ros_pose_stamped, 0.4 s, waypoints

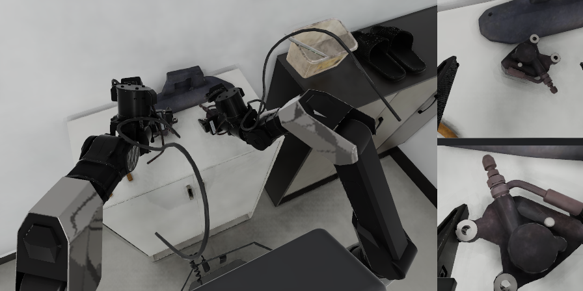R 520 -154 32, 81 12 -57, 14 -99 0, 91. L 516 33 143, 79 -21 -58, -26 -97 0, 106. Camera 66 38 670, 47 -21 -86, -42 -91 0
right_pose: {position: {x: 0.5201, y: -0.1536, z: 0.0318}, orientation: {x: -0.885, y: -0.062, z: -0.461, w: 0.033}}
right_gripper: {position: 0.0907}
left_pose: {position: {x: 0.5157, y: 0.0332, z: 0.1432}, orientation: {x: 0.882, y: -0.114, z: 0.454, w: 0.062}}
left_gripper: {position: 0.1060}

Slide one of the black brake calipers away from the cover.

right_pose: {position: {x: 0.4765, y: -0.1552, z: 0.0355}, orientation: {x: -0.883, y: -0.063, z: -0.464, w: 0.032}}
right_gripper: {position: 0.0502}
left_pose: {position: {x: 0.5240, y: 0.0160, z: 0.0816}, orientation: {x: 0.898, y: -0.119, z: 0.420, w: 0.055}}
